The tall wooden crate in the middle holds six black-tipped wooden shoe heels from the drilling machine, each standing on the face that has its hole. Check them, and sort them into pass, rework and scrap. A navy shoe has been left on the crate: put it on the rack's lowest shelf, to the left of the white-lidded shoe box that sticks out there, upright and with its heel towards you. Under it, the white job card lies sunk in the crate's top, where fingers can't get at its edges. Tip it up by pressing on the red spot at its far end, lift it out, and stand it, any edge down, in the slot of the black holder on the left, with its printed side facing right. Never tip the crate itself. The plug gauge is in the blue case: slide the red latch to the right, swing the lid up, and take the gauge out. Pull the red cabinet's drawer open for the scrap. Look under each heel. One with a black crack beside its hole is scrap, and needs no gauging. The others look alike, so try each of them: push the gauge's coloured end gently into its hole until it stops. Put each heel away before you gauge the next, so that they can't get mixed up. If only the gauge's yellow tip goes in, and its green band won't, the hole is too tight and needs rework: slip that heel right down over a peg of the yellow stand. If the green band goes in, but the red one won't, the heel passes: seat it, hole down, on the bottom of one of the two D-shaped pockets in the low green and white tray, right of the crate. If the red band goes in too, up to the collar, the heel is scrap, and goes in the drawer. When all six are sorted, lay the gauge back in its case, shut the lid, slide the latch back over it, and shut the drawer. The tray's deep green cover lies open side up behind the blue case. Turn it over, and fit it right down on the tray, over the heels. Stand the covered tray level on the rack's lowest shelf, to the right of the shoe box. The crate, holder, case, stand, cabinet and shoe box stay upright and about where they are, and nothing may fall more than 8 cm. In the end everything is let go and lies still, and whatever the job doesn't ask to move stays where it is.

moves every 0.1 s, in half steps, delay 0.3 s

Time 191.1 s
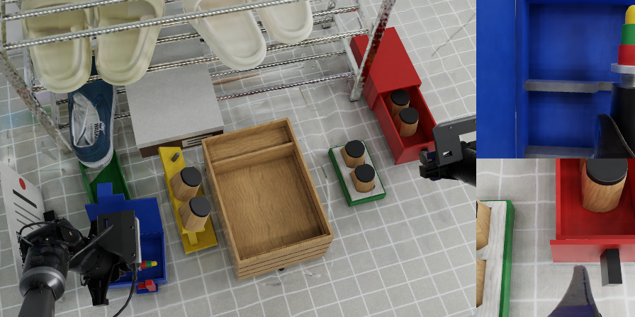C564 R594724364484577562596499526053 L444738310523597510512507401016

R490564520496498499500 L500522500500502502490
R485580532492498498500 L500528500
R488558526494498499500 L500520500
R486528548500500500500 L502518500
R481504570506500501500 L502518502
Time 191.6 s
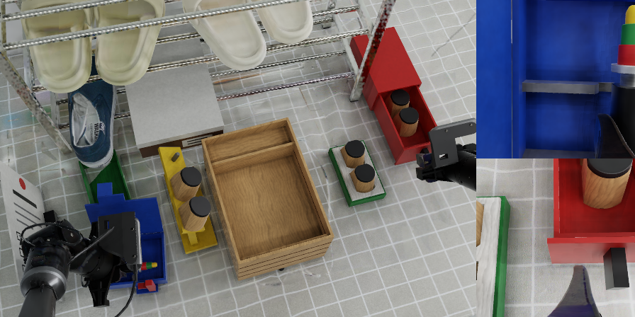C564 R593731365484577561597499526053 L444740310523597509512507401016

R485498562 L502514500
R482498568 L502508500500502500514
R478500575 L504504499500502500512
R481500561 L504502499500502500510
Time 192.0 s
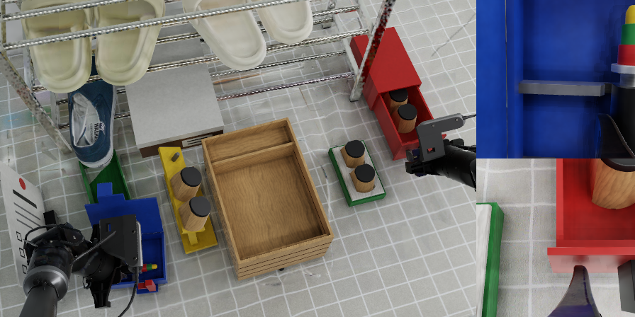C564 R591736372484578561596499527053 L444743311522597510512507401016

R481500563502498498500 L502502498
R477502571 L502502498
R480504557 L502502498
R479502561 L503482496
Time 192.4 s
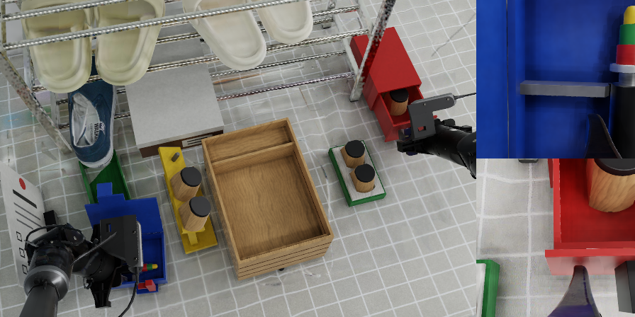C564 R588735384484577562597499526053 L444744311522597511512508401027

R475504568500496500500 L503462495
R478504555 L501462494
R484504539 L501440496
R484504527 L496420497
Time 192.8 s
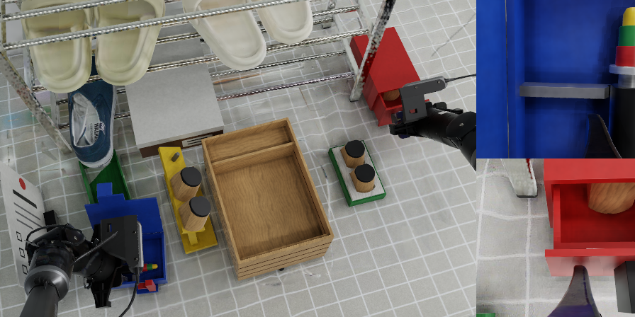C564 R586735395484576563597499526053 L444743310523597510511508401027

R486504526 L494410499
R488506516 L494404499505498503500
R490506508 L494402499509496504500
R491506504 L494400499511494506500
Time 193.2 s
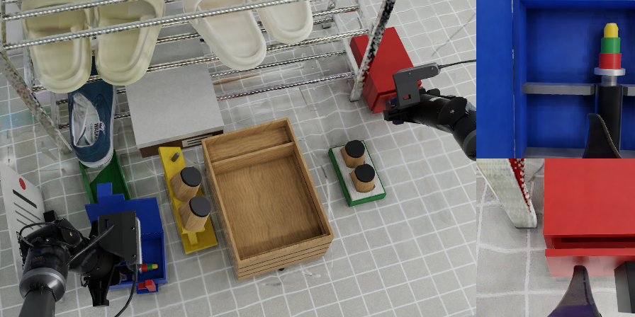C564 R584735400483576563597500526053 L445734310524597510511507401027

R491504504 L492424498509494506500
R491504504 L492432519511488508537
R491504504 L490432539514484511537
R495504503 L490428549516480513523
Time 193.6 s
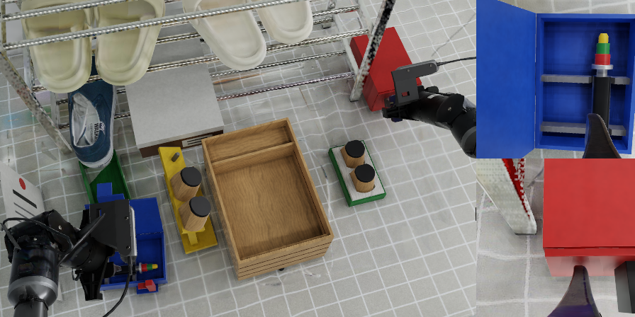C564 R584735401483576563597500526053 L445720311522596515513513402027

R497502504 L487442561513476515500
R497500504 L486458565507474514500
R497500504 L485474562503474513500
L486486540502482511500
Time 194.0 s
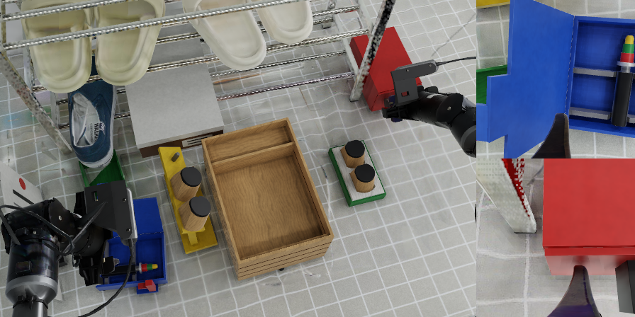C564 R584736401483576562596500526053 L444711318515596524520521404064

L485488532502484509500
L487486532504484509500
L487484534504484509500
L488484530504486509500
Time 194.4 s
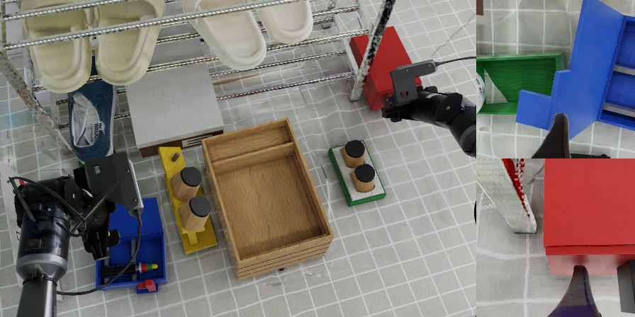C564 R584736401483577562596500527053 L443709326508596526529523407064

L488484526505488507500
L489486522503490507500
L489486522503490507500
L490486520503490507500
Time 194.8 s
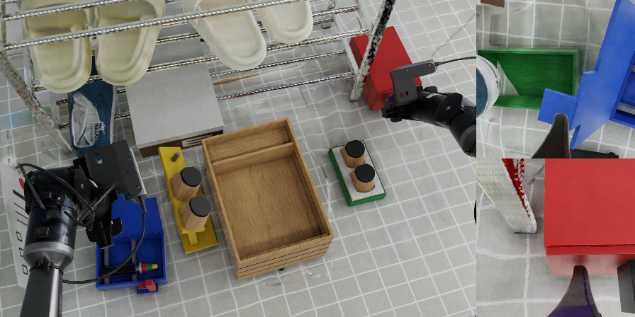C564 R584736401483577562596500527053 L443708330504596528534525409064

L490486518503492507500
L489488512503494505500
L491488506503496505500
L491488504503496505500
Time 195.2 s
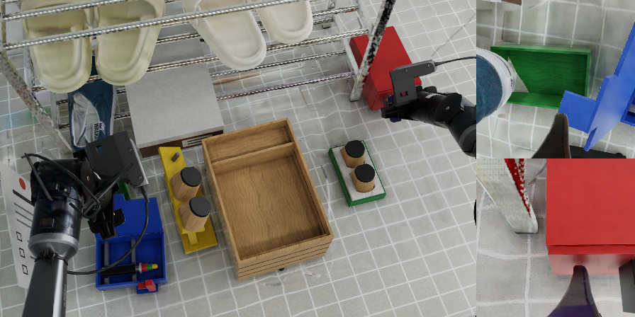C564 R584736401483577562596500527054 L442708333500596528537526411064

L491488504
L491488504
L491488502
L493490503
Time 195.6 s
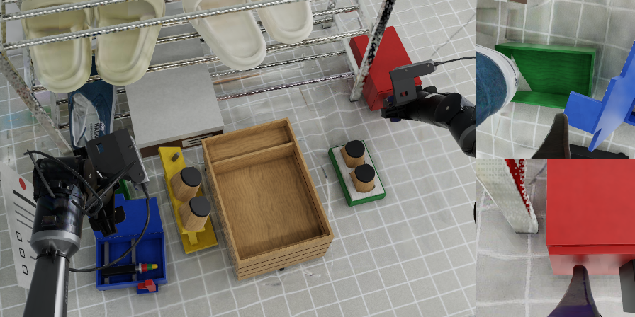C564 R584736401483577562596500527054 L442708334499596529537527411064

L496492501
L498494502
L500496500
hold
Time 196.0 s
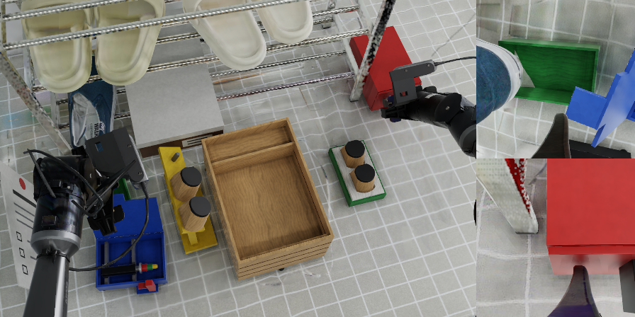C564 R584736401483577562596500527054 L441707335497596529538528412064

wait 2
R508488483500502500500 L500508502498500500500
R515476466 L499518506
R513454450498502500540 L498532510496500499500
R504442440496502501540 L495544515494500499500
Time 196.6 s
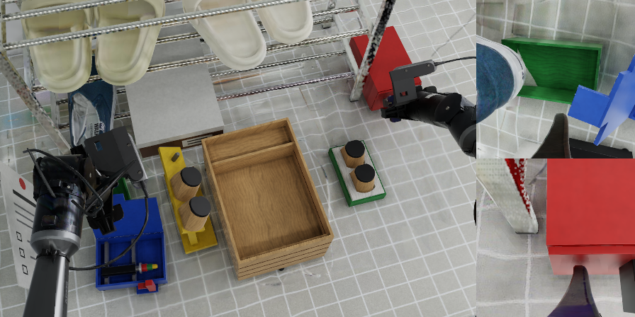C564 R584736401483576562596499527054 L441707335497595530538528412064

R505442438495502503532 L494550517492500498500
R497442438493502503513 L494552517492500498500
R488442440491500504500 L495552515494500499500
R484440441489500504500 L494548517496500499500
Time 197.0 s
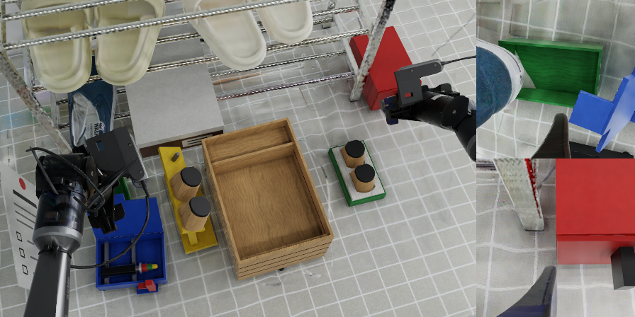C564 R584725395484574565596497526096 L441711336497596527538526411064

R488460452489500504500 L495538513
R480462451488502510500 L499528496
R472456449487504516500 L502520480
R465444444486506519500 L506516473
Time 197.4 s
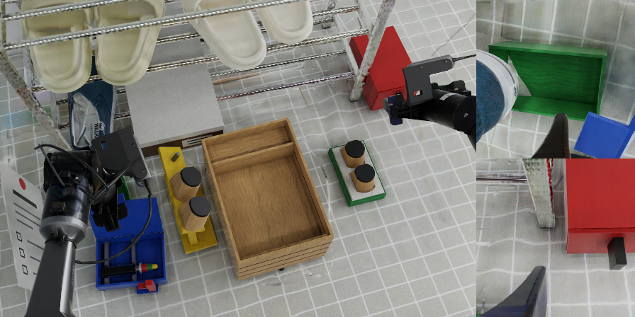C564 R582714389483574565596499526099 L441717338497597525538524411064

R475460456489506514500 L502506480
R469466455486508519500 L505506464498502500488
R457468450482510527500 L509508449498502500488
R457470452482510529500 L510510445498502500494
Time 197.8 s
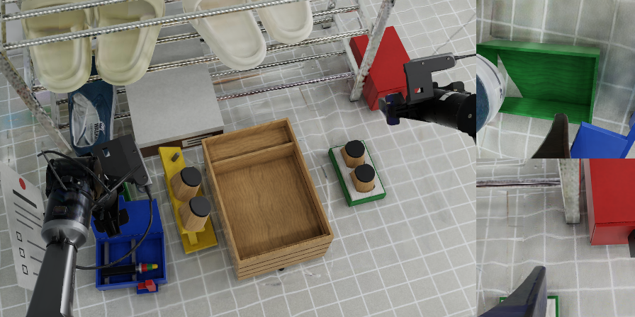C564 R576705383478575563597507525099 L441718335497597525538524411064

R449468450480512535500 L511510439500502500493
R442468447479512541500 L512508435504504499493
R454478458483510531500 L508506451
R450478455480510535500 L507518457508502500500
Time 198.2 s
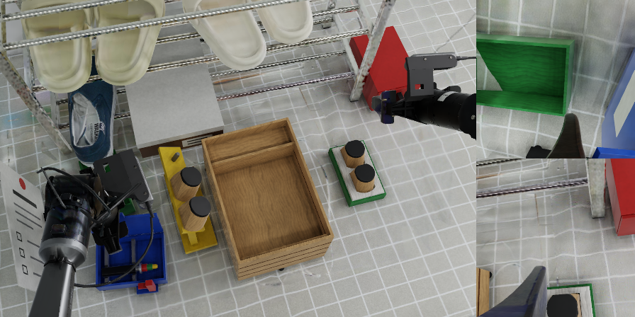C564 R570700378472575559596520519099 L443718327498597523537522410050

R443476451478510538500 L509530455510502500500
R458484458479508530500 L507526467508502500500
R452480455477510532500 L507532467512502501500
R443478449474510535500 L505536464516502499500
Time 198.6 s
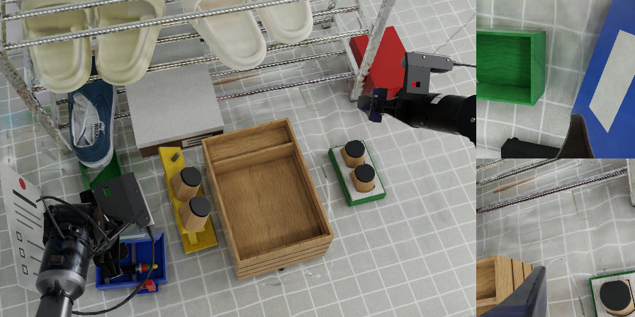C564 R562696373463574557592536513099 L443720319498597525537524410047

R432472443471512543500 L506546462518502500500
R427468440468510544500 L505550466520502500500
R427472438466510544500 L506550471520504500500
R427474438464508544500 L506550473518504500500
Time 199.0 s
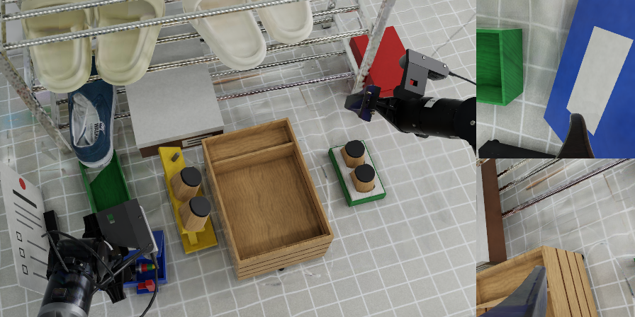C564 R554692367454572552585553503099 L445725312498595531536530411047

R429476438462508543500 L504544480516502499500
R429478438460506543500 L504538489516502499500
R429482438458506542500 L503522496513500499500
R430484436457504540500 L504510501509500498500
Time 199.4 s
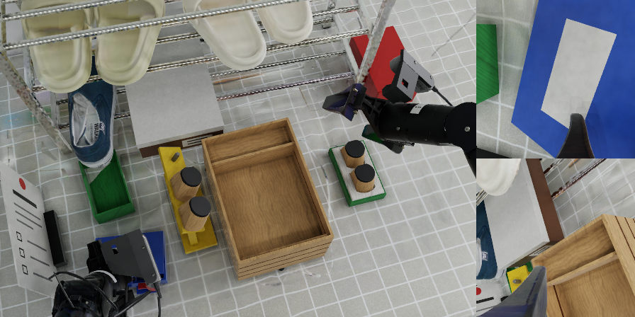C564 R540685359439565545568572488099 L445734305498592540534538414047

R430486436455504538500 L504498493
R430486436455502538500 L505494485
R432488437456500536500 L506468473503498496486
R433490439456500536500 L506448462501494496486
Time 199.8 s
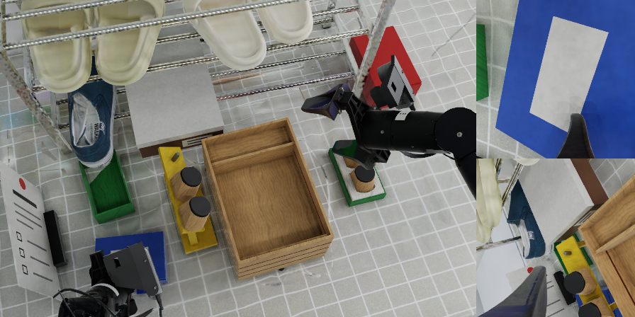C564 R530681352429559538552581473099 L445737304498590543534541415047

R455494454466500526500 L505456466499494496493
R454492456464500525500 L508472481500480490500
R450490455462500527500 L512486492501470484500
R439490448457500532500 L515492497502460480500
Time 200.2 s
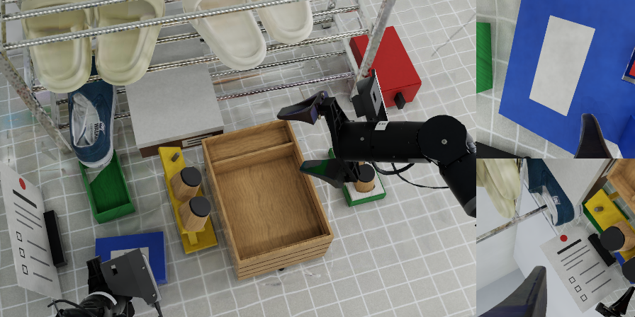C564 R518678344418551527537582456099 L446731300499589545535542417033

R439492448457498530500 L515496499502460480500
R457498462464498523500 L510498502501468484500
R478504477477498514500 L510498502501468484500
R494510491485500505500 L514498503502464480500
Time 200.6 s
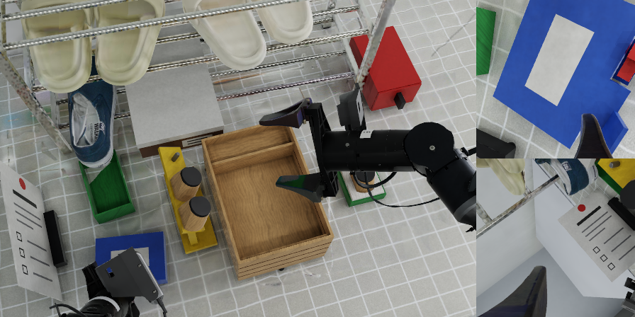C564 R508675337411541519523577440099 L449728298499589545554539425033

R499514494489500502500 L516498503503458478500
R499514494490500500500 L516498503503454476500
R501514494490498500500 L516498503503454476500
R502514492490498500500 L516498503503454478500
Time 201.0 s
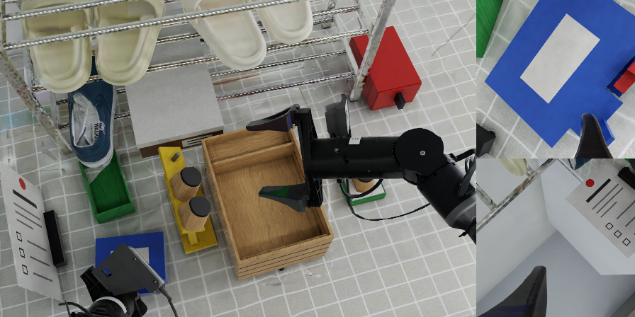C564 R505674334409537517518574436099 L451728298499589545572533438033

R502512492492498500500 L516498503503454478500
R501508494 L516498503503454478500
R501504496 L514500503503454476500
L514502503503454476500
